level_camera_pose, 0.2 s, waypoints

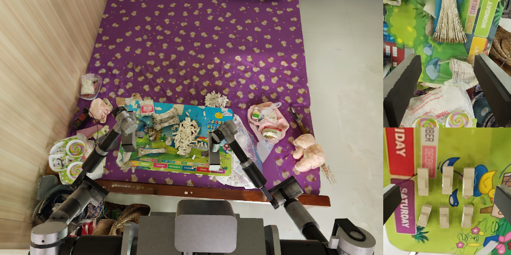R 110 1252 392, 1 100 -1, 0 1 100, 67. L -248 1152 442, 1 100 0, 7 0 -100, 36. Camera 1293, 1 91 41, 100 -1 0
R528813348501600499500501600067 L438788361501600500507500400036

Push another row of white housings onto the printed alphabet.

R528816348500600499500501600065
